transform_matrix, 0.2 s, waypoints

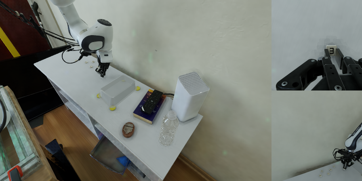R 539 93 32, -10 24 -96, 94 34 -1, 18. Camera 191 -573 577, 50 51 -70, 70 -72 -3
matrix: -0.322 0.942 -0.100 0.539 0.910 0.337 0.243 0.093 0.262 -0.013 -0.965 0.032; gripper: 0.018

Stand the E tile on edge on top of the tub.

matrix: 0.026 0.990 -0.139 0.533 0.941 0.023 0.339 0.082 0.339 -0.140 -0.930 0.059; gripper: 0.000
